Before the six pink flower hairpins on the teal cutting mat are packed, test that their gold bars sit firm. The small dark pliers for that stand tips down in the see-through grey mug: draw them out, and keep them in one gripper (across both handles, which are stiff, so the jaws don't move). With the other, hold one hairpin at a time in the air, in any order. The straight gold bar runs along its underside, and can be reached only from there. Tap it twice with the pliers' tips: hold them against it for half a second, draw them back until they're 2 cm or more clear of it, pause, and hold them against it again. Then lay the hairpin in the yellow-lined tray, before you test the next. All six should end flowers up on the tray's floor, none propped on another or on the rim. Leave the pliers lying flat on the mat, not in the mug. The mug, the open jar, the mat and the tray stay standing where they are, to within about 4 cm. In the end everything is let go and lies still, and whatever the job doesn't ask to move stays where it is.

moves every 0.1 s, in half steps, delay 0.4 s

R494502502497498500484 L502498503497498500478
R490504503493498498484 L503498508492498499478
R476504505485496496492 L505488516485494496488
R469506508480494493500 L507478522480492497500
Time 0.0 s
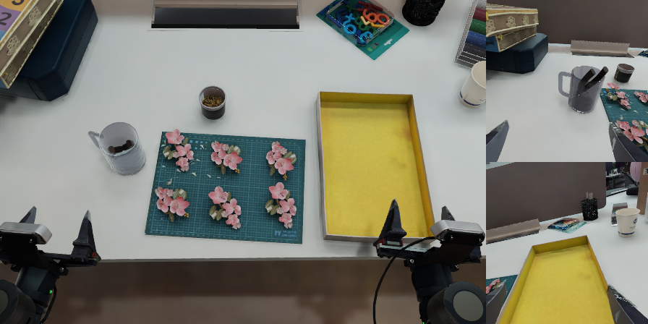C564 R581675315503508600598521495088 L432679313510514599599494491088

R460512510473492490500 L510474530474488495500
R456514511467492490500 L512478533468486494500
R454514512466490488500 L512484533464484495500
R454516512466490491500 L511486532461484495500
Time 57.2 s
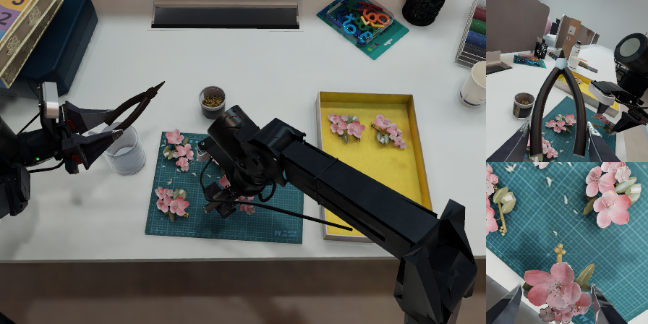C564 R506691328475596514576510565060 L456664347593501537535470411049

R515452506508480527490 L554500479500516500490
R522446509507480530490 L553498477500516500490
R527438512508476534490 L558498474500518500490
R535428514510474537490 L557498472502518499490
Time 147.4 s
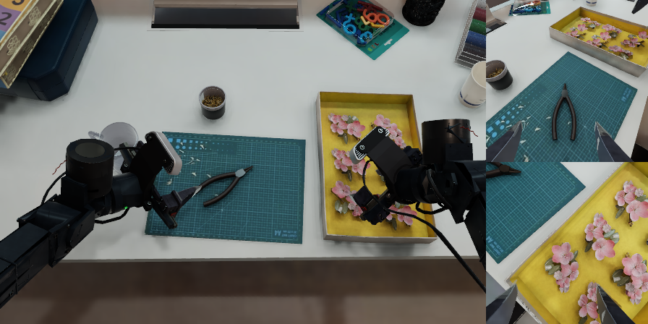C564 R562682327464586536573503568068 L485676329573549548555500416063

hold
hold
R506504505499500496500
R513508510498500491500
R528520521493500480500
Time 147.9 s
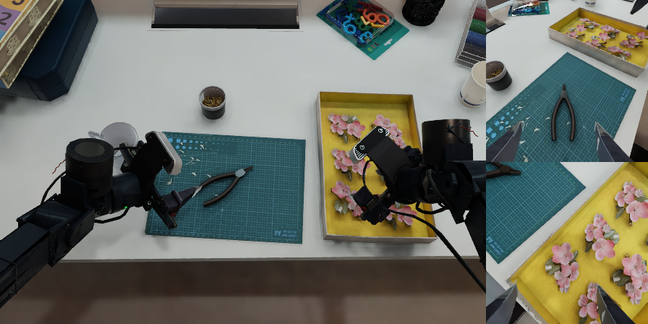C564 R562682326463586536573503568068 L485676329574548547554499416063

R542528529488500471500
R555536536485500461500
R560538540485498456500
R542526523490500470500
R537524520491500474500
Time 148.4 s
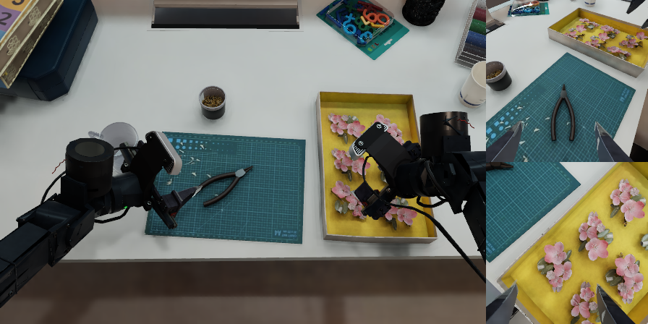C564 R564684330469589534572499569068 L485676329574548547554499416063

R540524523490498473500
R542528526488498471500
R537522520491500474500
R531518514492500479500
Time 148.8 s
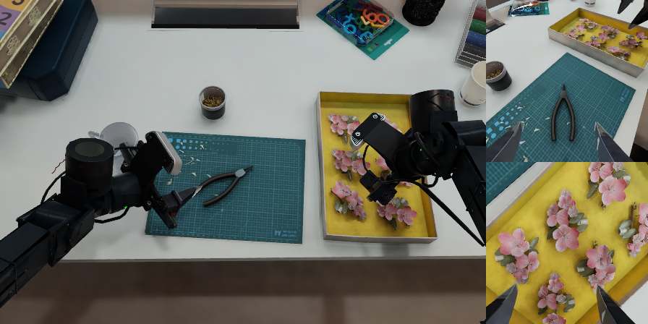C564 R573689337489596526570489570068 L485676329574548547554499416063

R526514511494500482500
R520512507494500485500
R519510506495500486500
R518510504494500489500
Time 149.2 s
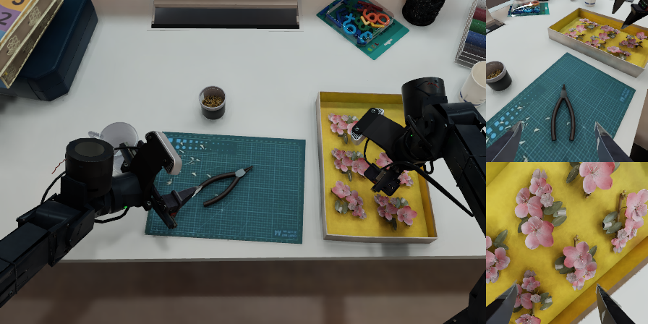C564 R578693341501598521568484572068 L485676329574548547554499416063

R518510504496500491500
R518510504496500488500
R518510504496502488500
R514506502497502492500
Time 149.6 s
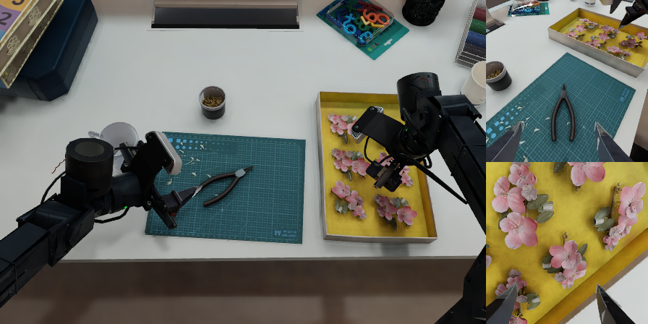C564 R581695343508598519566481573068 L485676329574548547554499416063

R509504498
R508504497
R508504497
R508504497
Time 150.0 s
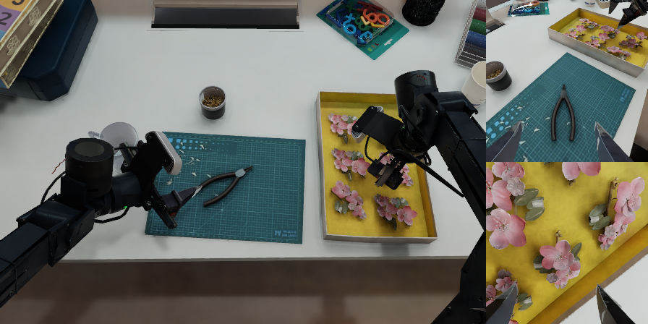C564 R583696344512598518565479573068 L485676329574548547554499416063

R506502498
R504502499
hold
hold
hold
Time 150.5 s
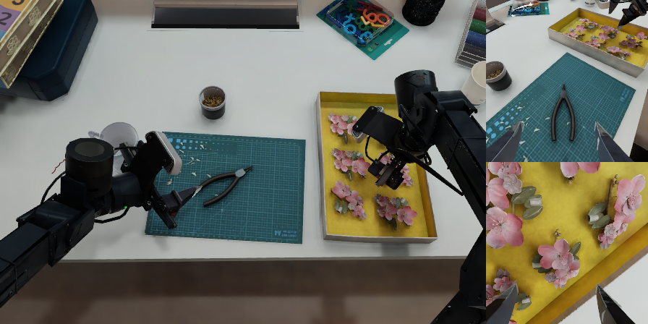C564 R583696344513598517565479573068 L485676329574548547554499416063

hold
R501510502
R501520502
R502530503
R504532505
R502530506
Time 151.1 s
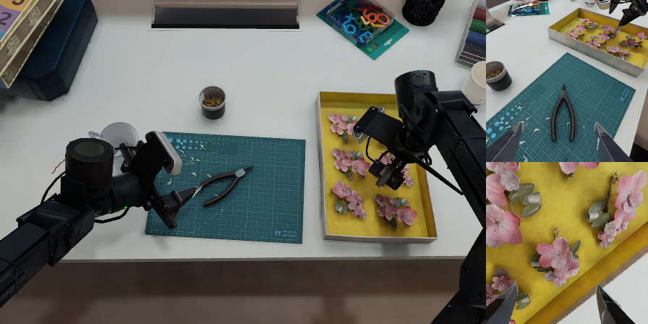C564 R584696344513598516565479573068 L485676329574548547554499416063

R501520504
R501516504
R501514504
R501516502
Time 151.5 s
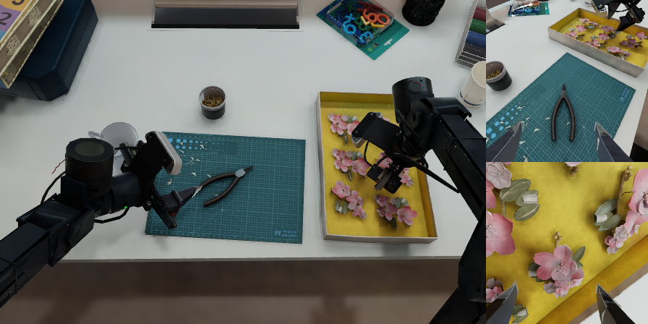C564 R584702344513598516565479573068 L485676329574548547554499416063

R501516502
R500514503
R500512503
R500508503501498502478
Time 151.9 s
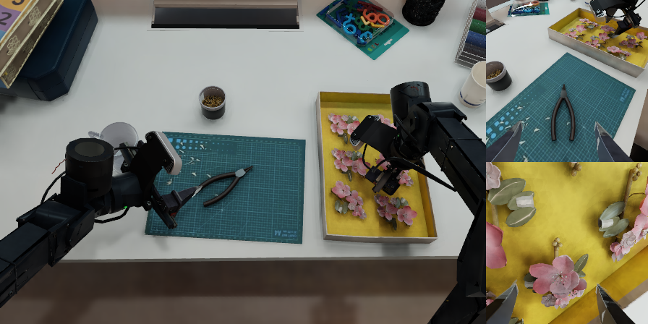C564 R584705345514598516565479573068 L485676329574548547554499416063

R500504503501498502478
R498502501500498500488
R498502501500500500488
R498502501500500500488
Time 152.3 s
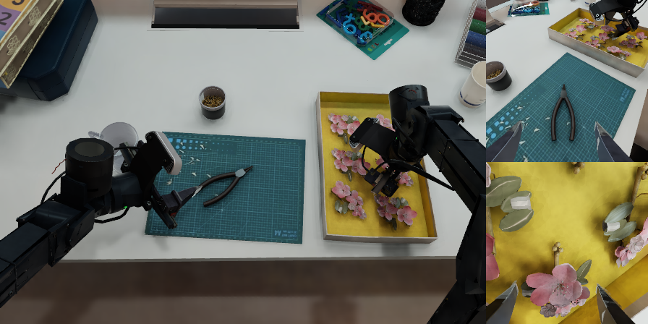C564 R585707345514598516565479573063 L485676329574548547554499416063

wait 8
R498498501
R498496501500500503490
R500490500493500508490
R499486498487500510490
R499482496479498516490
R500484493472498519490
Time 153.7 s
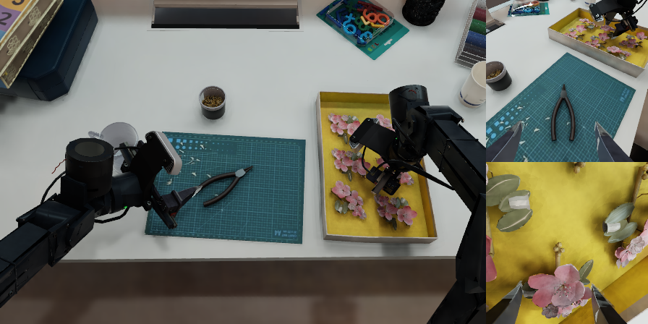C564 R585707345514598516564479574059 L485676329574548547554499416063

R500486490468498521490
R499488486470498520490
R496490485479498516490
R496490485486500511490
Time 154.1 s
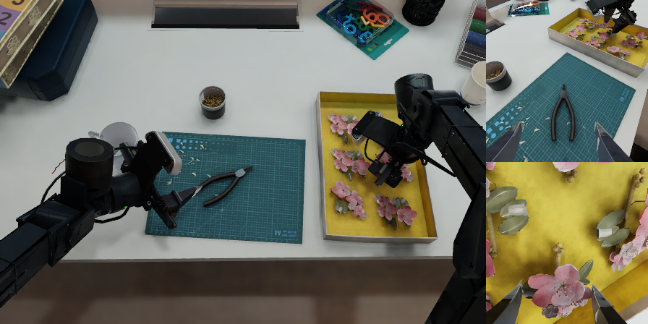C564 R585705347507599508566490575059 L485676329574548547554499416063

R497490490490500507490
R498492491495500504490
R498494491
R500494493
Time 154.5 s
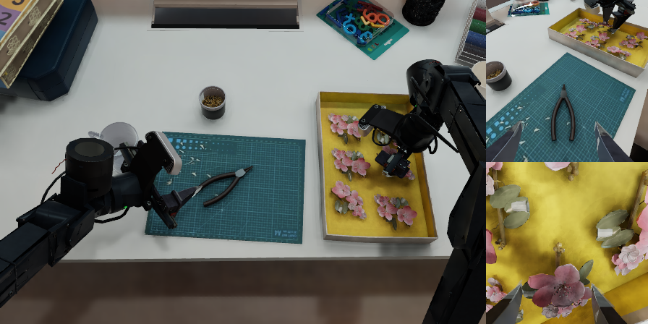C564 R585704347496600493566508575059 L485676329574548547554499416063

R499492496
R499492496
R499494498
R500496500
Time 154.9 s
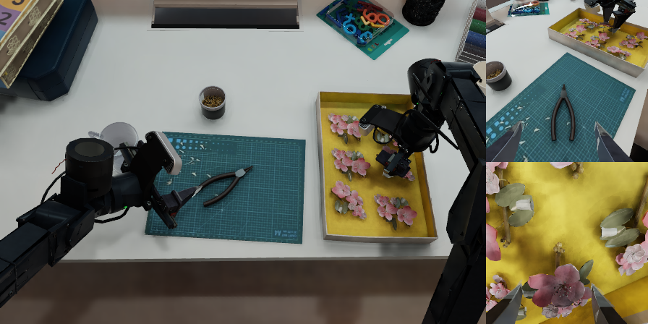C564 R585704346495599491566510575059 L485676329574548547554499416063

hold
hold
hold
hold
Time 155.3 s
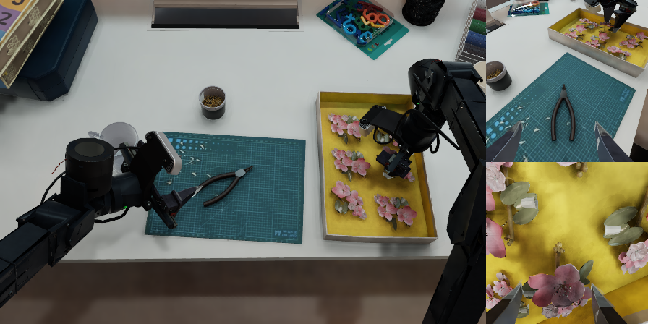C564 R585704346494599490566511575059 L485676329574548547554499416063

R500502500
R500506500
R500512500
R500516500
R501514502
R500514503
R500518503
R498516501
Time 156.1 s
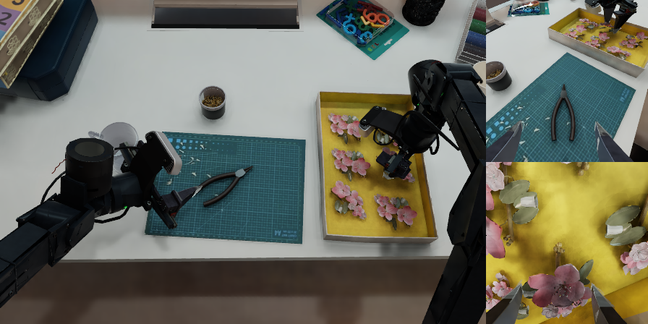C564 R585705345494599490566511575059 L485676329574548547554499416063

R500514500
R500512500
R500510500
R500508500
